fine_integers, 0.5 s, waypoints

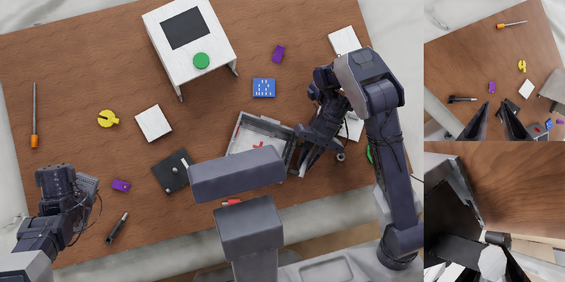R 203 -212 76, -64 60 -48, -56 -79 -25, 15. L 266 271 188, 27 -19 -94, 78 -53 33, 17. Camera 136 39 1342, 15 -4 -99, -28 -96 0
20346,-21248,7553,-22731,5366,11982,1496,26596,27067,18781,25053,13220,2094,1697

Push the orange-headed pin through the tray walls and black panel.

20376,-21238,7009,-22770,5394,12009,0,26607,27053,18787,25034,13235,2090,1651
